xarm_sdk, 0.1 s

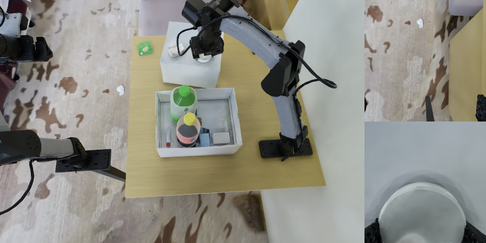R 343 -97 165, 19 2 -98, 17 -99 1, 63. L 274 446 303, 47 0 -88, 1 -100 0, 94. Camera -178 9 841, 35 -1 -94, -6 -100 -1
right.set_servo_cartesian([343.0, -96.9, 165.5, 179.5, -11.1, 9.7])
right.set_gripper_position(568)
left.set_servo_cartesian([273.6, 445.5, 302.9, 179.7, -28.3, 0.8])
left.set_gripper_position(850)

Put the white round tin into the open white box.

right.set_servo_cartesian([342.3, -96.4, 178.6, 180.9, -12.2, 9.6])
right.set_gripper_position(431)
